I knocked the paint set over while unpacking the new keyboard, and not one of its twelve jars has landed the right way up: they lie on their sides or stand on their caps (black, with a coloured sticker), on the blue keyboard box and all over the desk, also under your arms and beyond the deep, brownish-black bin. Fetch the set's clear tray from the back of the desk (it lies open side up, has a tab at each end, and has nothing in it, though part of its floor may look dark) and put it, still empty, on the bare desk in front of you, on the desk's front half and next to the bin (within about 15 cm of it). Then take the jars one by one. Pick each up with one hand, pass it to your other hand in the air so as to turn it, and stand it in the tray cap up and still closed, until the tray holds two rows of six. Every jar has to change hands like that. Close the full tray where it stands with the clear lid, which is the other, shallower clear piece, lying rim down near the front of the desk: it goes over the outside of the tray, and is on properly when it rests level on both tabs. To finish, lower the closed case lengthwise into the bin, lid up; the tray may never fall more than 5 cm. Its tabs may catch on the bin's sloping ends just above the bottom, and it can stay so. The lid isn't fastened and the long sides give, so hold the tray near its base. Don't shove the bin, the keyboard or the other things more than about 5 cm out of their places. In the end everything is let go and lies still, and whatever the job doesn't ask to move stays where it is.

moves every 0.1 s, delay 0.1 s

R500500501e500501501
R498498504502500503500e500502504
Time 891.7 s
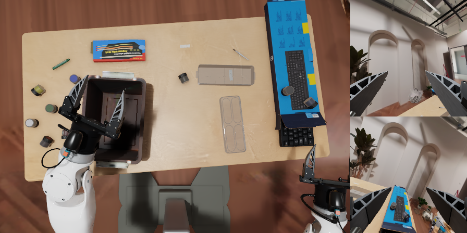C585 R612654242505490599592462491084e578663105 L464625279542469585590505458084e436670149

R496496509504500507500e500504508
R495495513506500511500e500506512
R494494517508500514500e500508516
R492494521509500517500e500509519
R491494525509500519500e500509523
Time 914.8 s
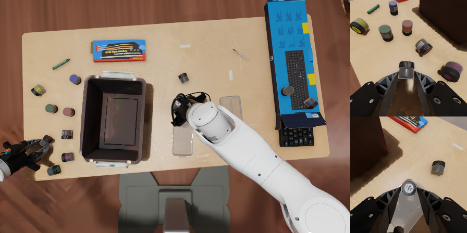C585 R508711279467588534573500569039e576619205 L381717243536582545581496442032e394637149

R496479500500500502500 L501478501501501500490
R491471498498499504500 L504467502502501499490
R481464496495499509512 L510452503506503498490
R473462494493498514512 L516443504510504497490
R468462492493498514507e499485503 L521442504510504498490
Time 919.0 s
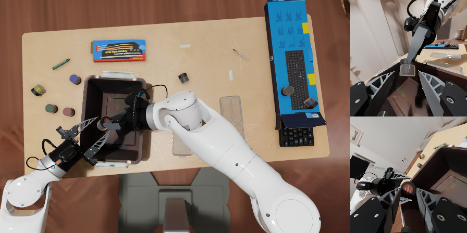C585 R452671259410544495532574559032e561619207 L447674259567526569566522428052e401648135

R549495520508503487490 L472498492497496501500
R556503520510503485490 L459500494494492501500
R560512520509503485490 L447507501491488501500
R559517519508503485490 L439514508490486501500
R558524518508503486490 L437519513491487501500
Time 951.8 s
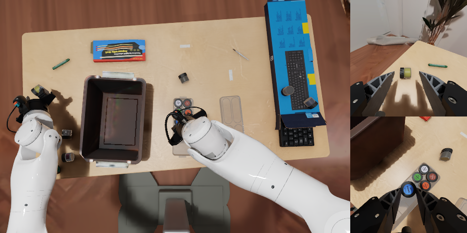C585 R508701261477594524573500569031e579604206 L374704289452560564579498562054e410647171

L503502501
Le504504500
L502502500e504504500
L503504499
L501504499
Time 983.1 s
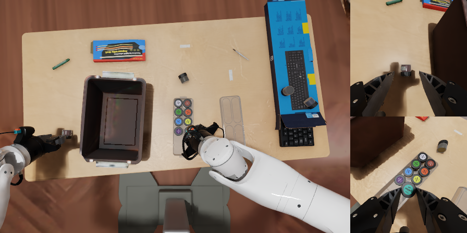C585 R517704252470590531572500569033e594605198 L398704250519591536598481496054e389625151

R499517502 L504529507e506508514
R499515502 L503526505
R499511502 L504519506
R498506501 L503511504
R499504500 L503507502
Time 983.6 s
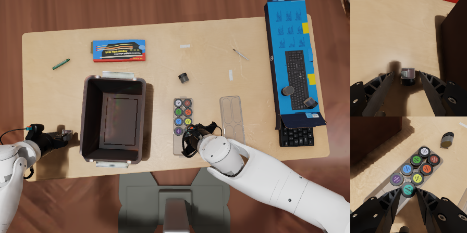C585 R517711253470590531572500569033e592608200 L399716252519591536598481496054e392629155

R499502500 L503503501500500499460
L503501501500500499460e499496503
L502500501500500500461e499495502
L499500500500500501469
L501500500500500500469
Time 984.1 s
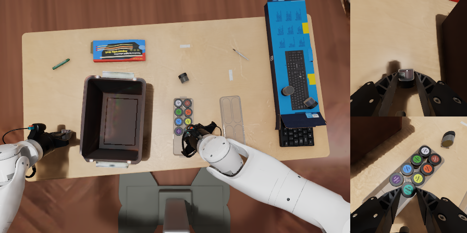C585 R517712254470590531572500569033e591608200 L400717253519591536598481497032e392629156

L501499500500500500469
R500498500500500500514
R500496500500500500506 L501498500
R499490500 L500493500
R499485501 L500489500
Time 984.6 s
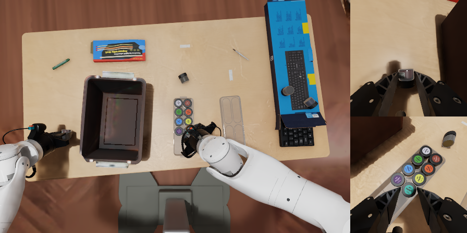C585 R517711253470590531572500570040e592608199 L400716253519591536598481497032e391628156

R492476499502501504500 L502475501501498497490
R486469497504502507500 L505464500502495494490e490478491
R473465492506504513511 L507455501503491490490e489473486
R464464489509505518511 L511452500503489486490
R459467484508504518506 L516451500504488485490
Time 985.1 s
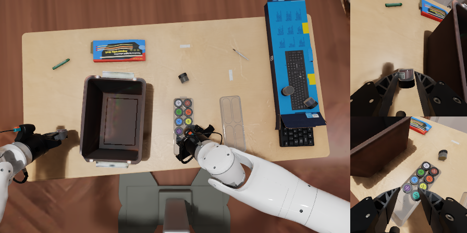C585 R508697252460582540575505566046e596606197 L404700253528587541594467506032e388619151

R456469482507503516500 L518453498503487486490
R452469482507503515500 L524456497503487485490
R450470481507503515500 L528459497504487485490
R449471481507503515500 L533470495503486484490
R450473482507503515500 L537479495503485482490
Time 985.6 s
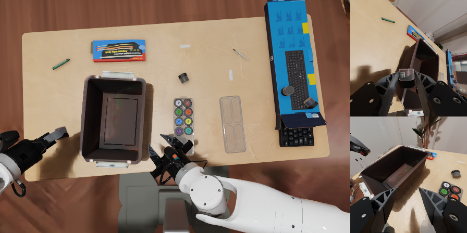C585 R485681245442560555577517562049e594611198 L417675253540572556575439525032e384604143

R450474483507503516500 L540494493503485480490
R451476484508503517500 L541503493503485480490
R457482489509504519500 L540509493502484479490
R464487494509505521500 L538507494503483478490
R477496498508504517500 L532501494503485480490
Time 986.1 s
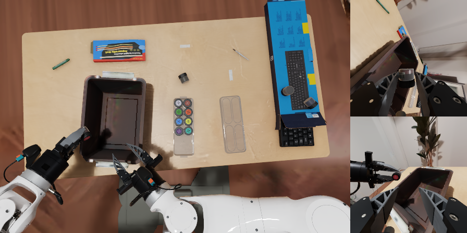C585 R460667239432528568573532560049e580623202 L436671253543551575536414537032e384598140

R486502501507503514500 L528494494502488483490
R494503504504503510500 L518492497501492488490
R497504502502502506500 L512495497500495492490
R498500501501501503500 L505498499500497497490
L504500498
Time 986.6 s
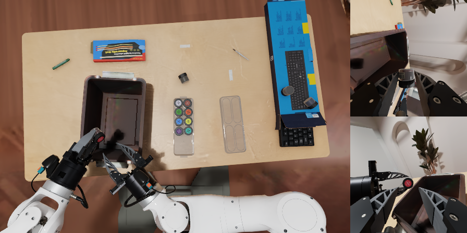C585 R455667240432507573569541560049e573633201 L445668251539538584509408538032e384601141

L501501499
hold
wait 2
R495500506
R489501511501501500500
R485501517
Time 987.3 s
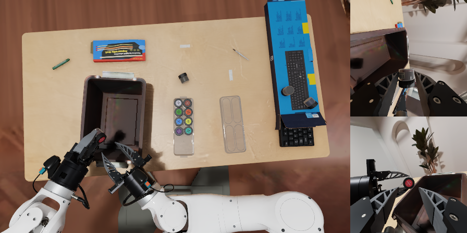C585 R453667241432507573569541560049e571633201 L446668251539538584509408538032e384601141

R482503519
R487502515
R493501508
R498501503500501499460
R500501501500501499460
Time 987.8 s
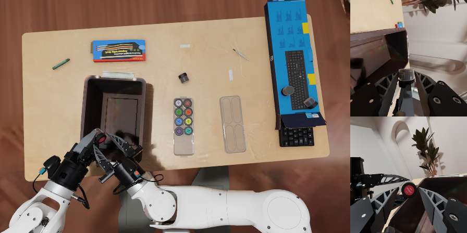C585 R447668248433507574570540559035e565634202 L446669251539539584509408538032e384601141

R500500500500500500465
R500499500500499500468
R500499500500500500468
R500499500500500500468
hold
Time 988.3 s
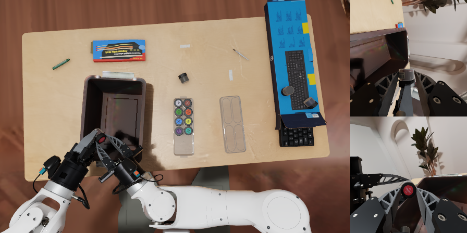C585 R447668248434508574570540559033e565634202 L446669251539539584509408539032e384601141

hold
R504498497 L500500500500500500523
R509496493 L500500500500500500523
R520496491497498495490 L497497495500500500518
R530499493493497489490 L495494490
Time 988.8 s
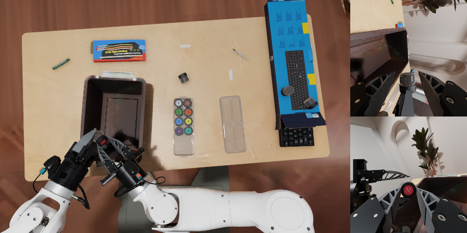C585 R450667245433509573570540559033e569632202 L446668251539538584508408538052e384600141

R539500496490496484490 L501493489502508504500
R542502497488495481490 L507492492503515508500
R547505500489495481490 L515491506504518511500
R549510501489495482490 L525489517506521512500
R551518502489496482490 L534489525507522510500
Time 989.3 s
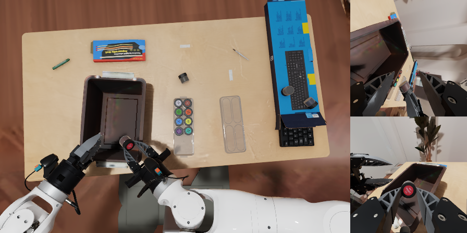C585 R471671242435545561575528559033e587617200 L451665248553541574529409530053e385599141

R550523503490496482490 L536491529506521510500
R549529503489496482490 L534492527507521509500
R548532505489496482490 L531493524507522509500
R543534506489496481490 L522499516506519509500
R539536505488496480490 L516499510506516507500
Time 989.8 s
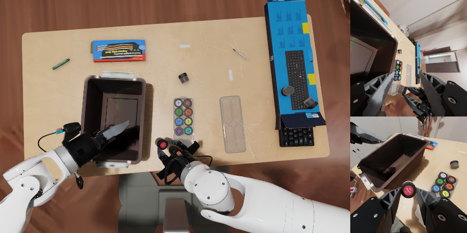C585 R495686242451577542577515562033e597607196 L468664259571547552554416503053e389622153

R530532504487495479490 L509501503503511505500
R524529503487495478490 L505500502502506503500
R513518504489495481490 L502500501501503502500
R507512503490496483490
R503506504494497489490
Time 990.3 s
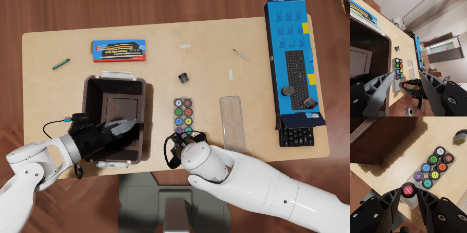C585 R508700242484598514573502568033e585603203 L471665260575550544559420491053e392627160

R501503504497498493490
R502502502498500496490e488489504
Re493490502 Le498495501
R503500502 Le498495501
hold
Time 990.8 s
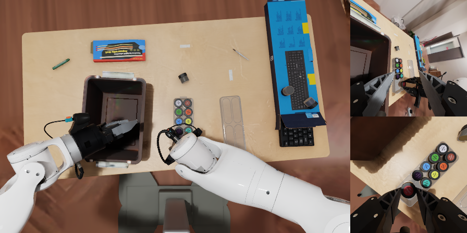C585 R508701243489599511572500569033e577600206 L471665260575550543559420491053e392626160

hold
hold
hold
hold
hold
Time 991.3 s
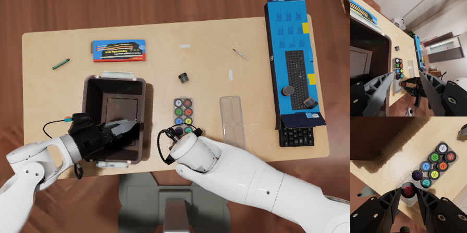C585 R509701243489599511572500569033e577600206 L471665260575550544559420491053e392626160

hold
hold
R500501501501500501490
R500503501
R501509500
R501514500e494499502
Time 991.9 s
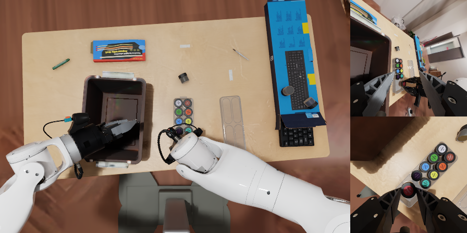C585 R509702243489599512572500569033e577600206 L471665260575550544559420491053e392625160

R500517501e491499503
R499516504
R498514505
R498513503
R499508502
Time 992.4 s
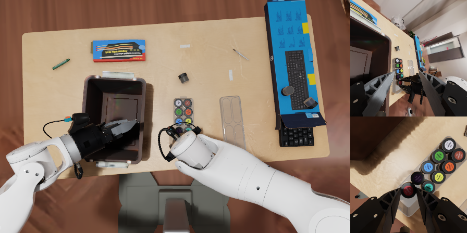C585 R508710245489599512572500569033e573602207 L471665260575550544559420491053e392625160

R499506500e495496501
R499503500e496495501
hold
R500498501501500501514
R500496500501500501506
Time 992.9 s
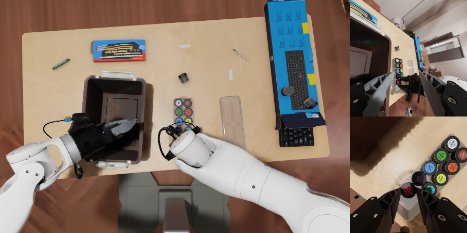C585 R508711245489599512572500569034e572602208 L471665260575550544559420491053e392625160

R500489501
R499484502
R502477518504502503515e505482498
R504473532508504505515e509482496
R509480551512505506508
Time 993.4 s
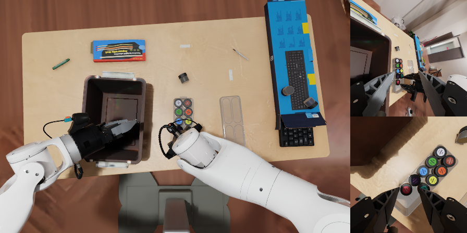C585 R509702252485597518574499567052e574598207 L471665260575550544559420491053e392625160

R510489561513506508500
R512496565512507508500
R512500565511506507500
R511506564512506508500
R510509563513507509500
